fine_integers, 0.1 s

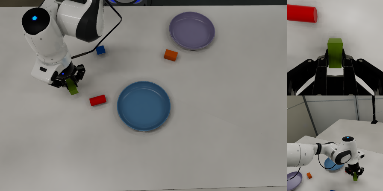R 642 -174 52, 2 1 -100, 38 -92 0, 28. Camera 1039 78 859, -40 2 -91, 0 100 2
64188,-17364,5172,-30777,-6128,-334,2815

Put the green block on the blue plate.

66081,-10750,9495,-30817,-5971,-34,37
